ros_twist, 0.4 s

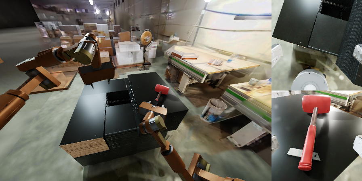R 572 -141 411, 85 -38 -37, -41 -91 0, 84. L 582 213 571, 40 21 -89, 48 -87 1, 84. Base. Camera 116 0 883, 79 0 -61, 0 -100 0

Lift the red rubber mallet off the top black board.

right_twist: {linear: {x: 0.000, y: 0.000, z: 0.000}, angular: {x: 0.00, y: 0.00, z: 0.00}}
right_gripper: {position: 0.084}
left_twist: {linear: {x: 0.000, y: 0.000, z: 0.000}, angular: {x: 0.00, y: 0.00, z: 0.00}}
left_gripper: {position: 0.084}
cmd_vel: {linear: {x: 0.049, y: 0.008}, angular: {z: -0.027}}
